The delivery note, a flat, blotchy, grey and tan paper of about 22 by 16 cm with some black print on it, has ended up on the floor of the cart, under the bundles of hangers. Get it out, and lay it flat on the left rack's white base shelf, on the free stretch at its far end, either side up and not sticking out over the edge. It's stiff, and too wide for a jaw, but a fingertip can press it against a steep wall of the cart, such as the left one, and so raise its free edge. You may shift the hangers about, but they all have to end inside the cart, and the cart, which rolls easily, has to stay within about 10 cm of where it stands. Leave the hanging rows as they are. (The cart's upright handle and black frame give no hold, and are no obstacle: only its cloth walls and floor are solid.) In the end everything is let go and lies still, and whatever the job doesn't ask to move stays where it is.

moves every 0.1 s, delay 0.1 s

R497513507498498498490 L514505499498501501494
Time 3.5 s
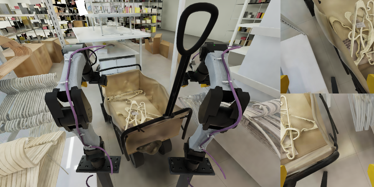C534 R569589398500588548600502497091 L433588401500588547600502496092

R494525514496495497490 L528510499495502501494
R493535520495494495494 L540514498493503501500
R496525518497495495500 L527510497495500501500
R497524520499495493490 L524513496493497502493
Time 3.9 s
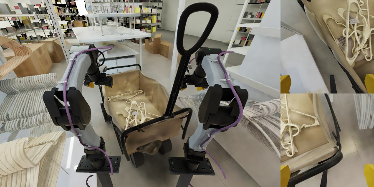C534 R566598401498591542600501502084 L444590401503590544599502488088

R498525522499495492490 L527515496492497502493
R495533525497493492494 L537518495490498502500
R498526521498494493500 L526515494491498502500
R498526521498494493490 L523516493491496502494
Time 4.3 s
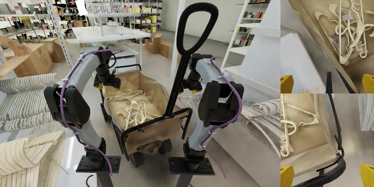C534 R565608407500593538600497508073 L456595401503592538599503486080

R497526521499494492490 L525516492491496503494
R494533524497492492494 L534518491490498504500
R496527519497494493500 L525514491491498503500
R497527520497494493490 L522514492492497503494
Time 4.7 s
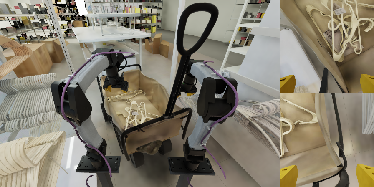C534 R562618412502594533599493514063 L467600400501595531598504483075

R497528521498493492490 L522513492492497503494
R494535523497492491494 L530515492492499504500
R496528517497494493500 L532522492491501504493
R499515511499496494500 L529525492492500503493
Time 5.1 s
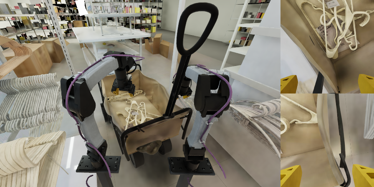C534 R560627417504595530597490521056 L477606399500597523598505480067

R502502506501498496500 L521522494494499503500
R502500503501499496500 L516530493493500503500
R502500501500499497500 L515537495494500503500
R502500501500499497500 L513537496495501502500
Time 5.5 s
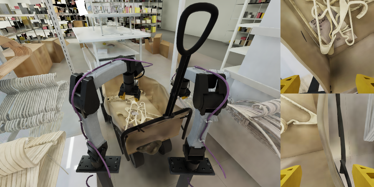C534 R561627418505595531597488521056 L481614396497598517597507479065

L511539497496501501494
L509540498498502500494
L507543497498502499500
L507544497498503498500
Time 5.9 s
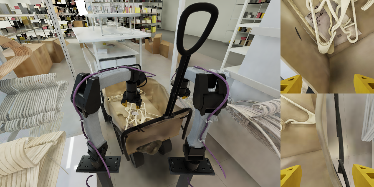C534 R561627418507595531597486522056 L482628394494599512597509477060

L508543498499503498500
L508543498499504498500
L508530499499504497500
L508531499498505498493
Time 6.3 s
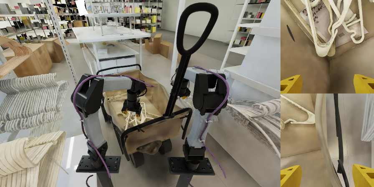C534 R561627418507595531597486522056 L482641393493599511597510476060

L508535499498505498493
L505542496497505499500
L505534495497505499500
L506527497498505498500
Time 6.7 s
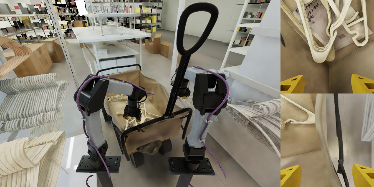C534 R561627418507595531597486522056 L481652392493599509596510473053

L507522498499505497500
L506523497498504498500
L505522495497504499500
L505519496497504499500
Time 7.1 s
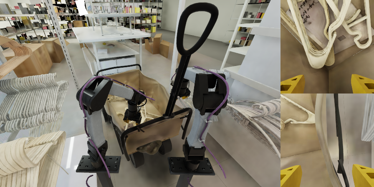C534 R561627418507595531597486522056 L482658392494599510596508472053

L504515495497504499500
L504514495497503499500
L503513494497503500500
L502513493496503500500
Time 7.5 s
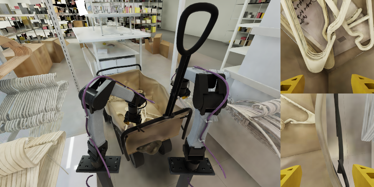C534 R561627418507595531597486522056 L483662393495599510595508471053

L502513493496503500500
L502510493496503500500
L502508493497503500500
L502506493497503500500
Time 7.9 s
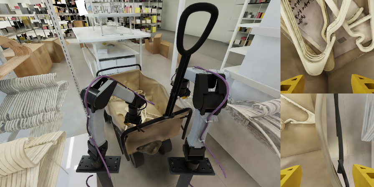C534 R561627418507595531597486522056 L483664393495599510595508470053

L501505492496503500500
L501504493496503500500
L501504492496503500500
L501504493497502500500
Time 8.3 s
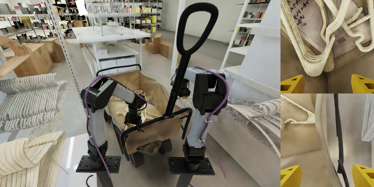C534 R561627418507595531597486522056 L483665392496600509595507469053

L501503495
L500502497
hold
hold
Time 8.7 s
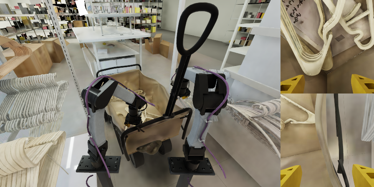C534 R561627418507595531597486522056 L483665391496600507594506468053

hold
R499512502 L499514501
R499524504499500499500 L498529502
R499530504 L498534503
R499541503497500498492 L500535506
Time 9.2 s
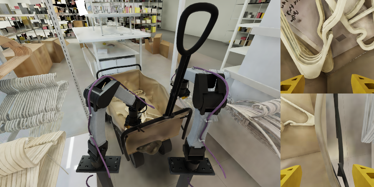C534 R561631420507595531596486522056 L482673389494600504594507467053

R499544505498500498492 L503532512503499498500
R500533504499500498495 L504522512504499498500
R501530505 L503522511504499498495
R502527505500501497500 L502523511504499498495
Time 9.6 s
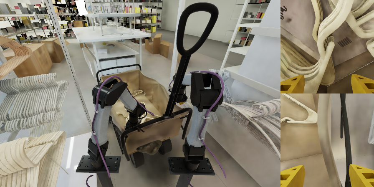C534 R560642422507596528596486523048 L483683390494600505594507467050

R502522503500501497460 L501530510503499498500
R502517499499501498460 L499533510
R503509497500501498472 L499526510503499498483
R499508495499501501493 L500518511503498498483
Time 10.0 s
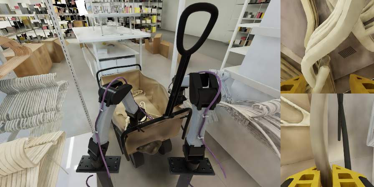C534 R562645423511595529596482523003 L482692390494600504594507466042

R497508494 L498509516504497498490
R497508494 L495504520504496498500
R497508494 L489501530504493499500
R497508494 L485500538504492500500
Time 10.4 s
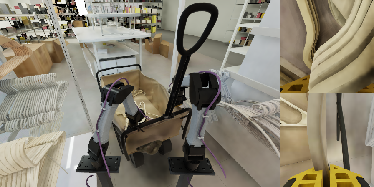C534 R562645423511595529596482522003 L482695393496600507595506468032

R497508494 L482501544504491501500
R497508494 L481500545505491501500
R497508494 L480498546505491502500
R497508494 L477498547505490503500
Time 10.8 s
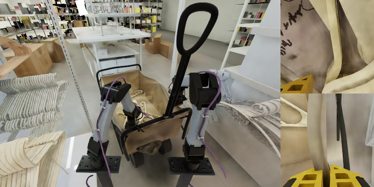C534 R562645423511595529596482522003 L478696404498600508597504476032

R497508494 L474498549506490503500
R497508494 L472498550506489504500
R497508494 L470497551507489505500
R497508494 L468497554507488506500
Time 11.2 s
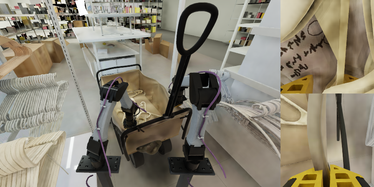C534 R562645423511595529596482522003 L475696415499600509599502483032

R497508494 L465497555507487506500
R497508494 L463498555507486507500
R497508494 L462497552507487507500
R497508494 L463497547506488507500
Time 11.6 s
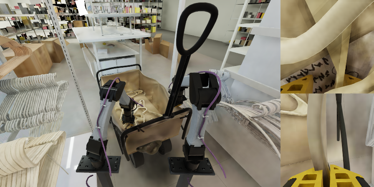C534 R562645423511595529596482522003 L470697430499599514600502491032

R497508494 L467497536505489507500
R497508494 L470496531505490507500
R497508494 L472496527504491507500
R497508494 L473495526504492507500
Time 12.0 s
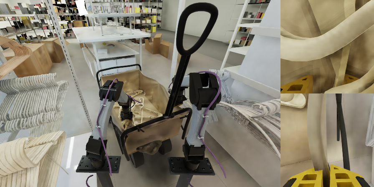C534 R562645423511595529596482522003 L467697438498599516600502496032

R497508494 L474496522503492507500
R497508494 L474496520503492507500
R497508494 L475496519503492507500
R497508494 L474496520504492507500
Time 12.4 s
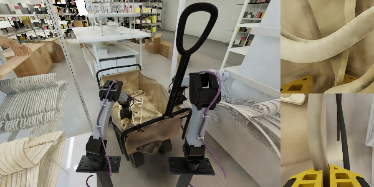C534 R562645423511595529596482522003 L465697441497599517600503498032

R497508494 L474497520504492507500
R497508494 L473497520504492507500
R497508494 L473497521503492507500
R497508494 L474497518503492506500
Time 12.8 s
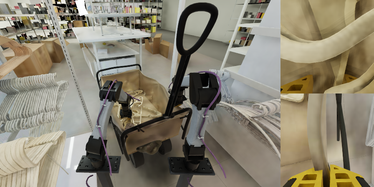C534 R562645423511595529596482522003 L465697444497598518600503499032

R497508494 L475497515503493506500
R497508494 L477497511503493506500
R497508494 L478498510502493506500
R497508494 L478498510503493506500
R497508494 L477498510503493506500
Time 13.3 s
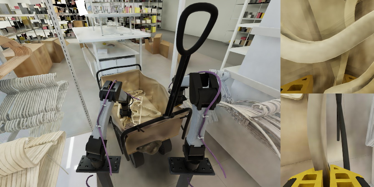C534 R562645423511595529596482522003 L464696445497598518600503500032

R497508494 L479498509502494506500
R497508494 L481498508502495506500
R497508494 L486498505502496505500
R497508494 L492499502501498504500
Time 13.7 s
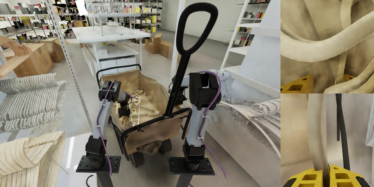C534 R561645423511595529596482522003 L461696447495598520600505504032

R498508494 L493499501500498504500
R498508494 L493499501500498504500
R498508494 L489499510502498504500
R498508494 L486500519503499504500
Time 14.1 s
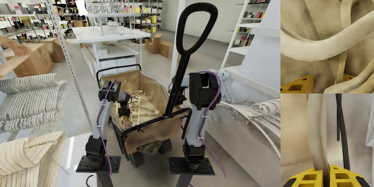C534 R561645423511595529596482522003 L460696449493598521600506505032

R498508494 L484500525503499504500
R498508494 L482501527503500503500
R498508494 L482502525
R498508494 L484502524501502501500
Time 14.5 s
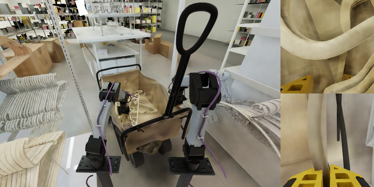C534 R561645423511595529596482522003 L456696458490596525599509508032

R498508494 L485502522501502501500
R498508494 L487503518
R498508494 L490503510
R498508494 L491503508499503500500
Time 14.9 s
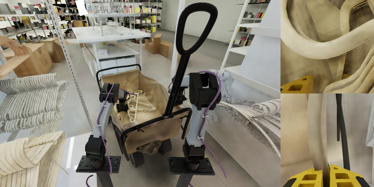C534 R561645423511595529596482522003 L453696465488595528599510509032

R498508494 L492503506499503500500
R499508494 L492503507
R499508494 L493503504499503499500
R499508493 L493503504
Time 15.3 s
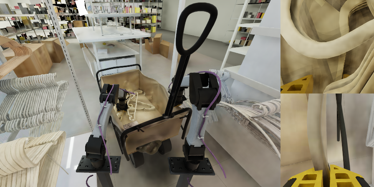C534 R561645423511595529596482522003 L452696468488595529599510508032

R499508493 L493503503498502499500
R499508493 L493503506
R499508493 L492503507499502499500
R499508493 L493503504
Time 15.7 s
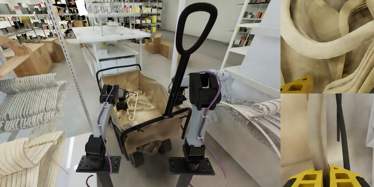C534 R561645423511595530596482522003 L451695470487595529599511508032

R499508493 L495504500498503498500
R499508493 L496504498498503498500
R499508493 L496504498498503498500
R499508493 L496504498498502498500
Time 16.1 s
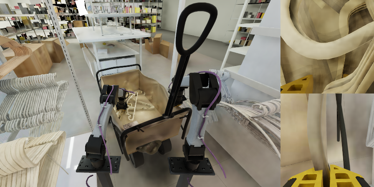C534 R561645423511595530596482522003 L451695471487595529599511508032

R499508493 L496504498498502498500
R499508493 L496504498
R499508493 L497504498
R499508493 L497504498
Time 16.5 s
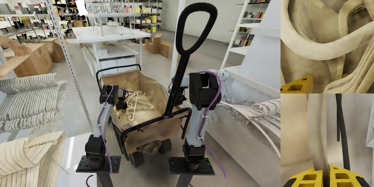C534 R561645424511595530596482522003 L451695471488595529599510507032

R499508493 L497504497
R499508493 L497504497
R499508493 L500494495499502499505
R499508493 L502484492499504499505
R499508493 L504470488499505499505
R499508493 L508456485498505499500
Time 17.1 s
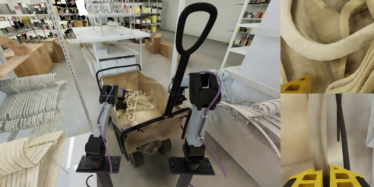C534 R561645424511595530596482522003 L450695470488595529599511505038

R499508493 L511441484499506498500
R499508493 L513430485499506498500
R499508493 L518425485500507497500
R499508493 L527426486501508496500
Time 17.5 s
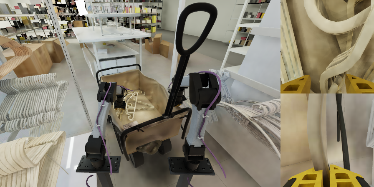C534 R561645424511595530596482522003 L446683466485595526599514505039

R499508493 L544447477499507496512
R499508493 L555467468496505497512
R499508493 L562482465494503497507
R499508493 L568488464494502496513
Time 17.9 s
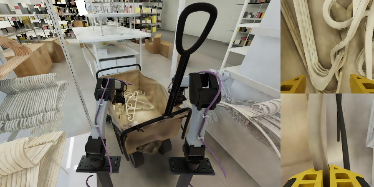C534 R561645424511595530596482522003 L452674460482595524598518504053

R499508493 L567487465495500496513
R499508493 L563486464496497497507
R499508493 L551482472498498496500
R499508493 L550484470499498495511
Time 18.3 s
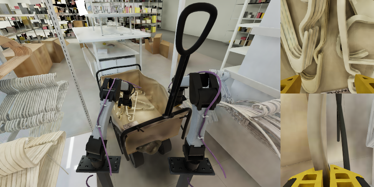C534 R561645424511595530596482522003 L464676453478596519597522505064

R499508493 L549487466499499495511
R499508493 L552489463500499495506
R499508493 L556491461501501495507
R499508493 L557494460503502494507
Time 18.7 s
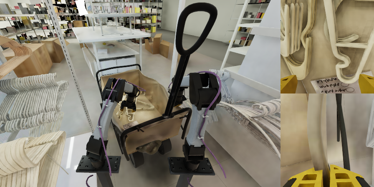C534 R561645424511595530596482522003 L471679442474596514596526506077

R499508493 L553494464506502493500
R499508493 L552495468508502491508
R499508493 L552496470509502490507
R499508493 L552496472510502490500
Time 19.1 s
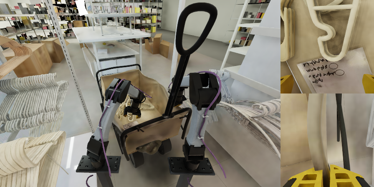C534 R561645424511595530596482522003 L478684430472595515596527505085

R499508493 L551501473509502490505
R499508493 L549503475509503490505
R499508493 L542499482507502490500
R499508493 L535502489506502490500
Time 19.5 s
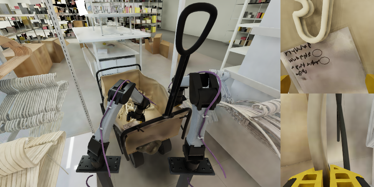C534 R561645424511595530596482522003 L484688423472594519596527505089

R499508493 L530503496505501490500
R499508493 L527506495504502491500
R499508493 L525510491502502492500
R499508493 L523514487499503493500
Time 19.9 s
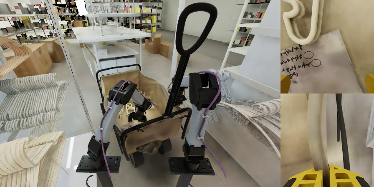C534 R561645424511595530596482522003 L486689426475594524597523508089

R499508493 L521514485498503494500
R499508493 L521514485498504495500
R499508493 L521512485498504494500
R499508493 L521512485498504494500
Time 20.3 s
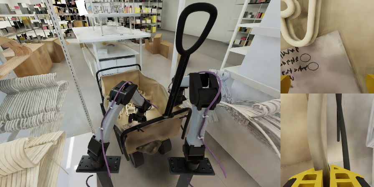C534 R561645424511595530596482522003 L486692426476594525597523508089

R499508493 L521513484497504494500
R499508493 L521514484497504495500
R499508493 L521513484497504495500
R499508493 L521510484497504494500
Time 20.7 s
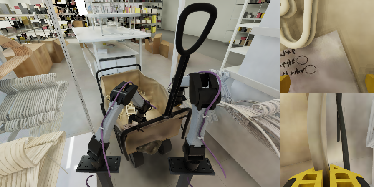C534 R561645424511595530596482522003 L486695425475594525597524508089

R499508493 L522506485498504494500
R499508493 L522504486498504494500
R499508493 L522504484497504494500
R499508493 L521504484497504495500
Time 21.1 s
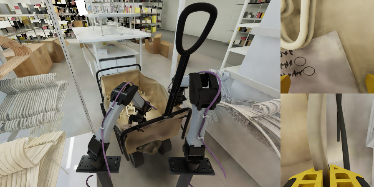C534 R561645424511595530596482522003 L486695426476594525597523508089

R499508493 L521504484497504495500
R499508493 L520504485497503495500
R499508493 L515503489497502495500
R499508493 L509501495498500496500
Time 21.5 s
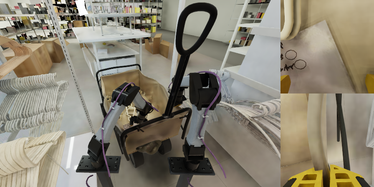C534 R561645424511595530596482522003 L491696422479595524598521504089

R499508493 L503500499499499497500
R499508493
R499508493
R499508493 L499498501
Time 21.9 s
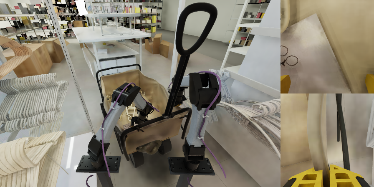C534 R561645424511595530596482522003 L492697421480595523598519505089

R499508493 L499498501
R499508493 L500498501
R499508493 L500498501
R499508493 L500498501
R499508493
R499508493
R499508493
R499508493
R499508493
R499508493
R499508493
R499508493 L501498501
R499508493 L494499495498499500500
R499508493 L488500490496498499500
R499508493 L483501485494497499500
R499508493 L477503483493496500500
R499508493 L475504483492496500500
